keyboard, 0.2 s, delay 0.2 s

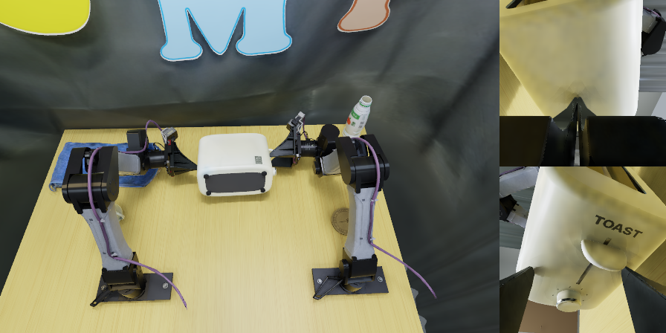R 75 805 543, -100 -1 2, 0 98 22, 87. L -179 806 512, 99 7 13, 7 -100 -3, 0. Camera 923, 0 84 54, 100 0 0

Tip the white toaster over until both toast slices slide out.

R> r1 w6 k8 l1 x1 L> d2 r2 w7 k8
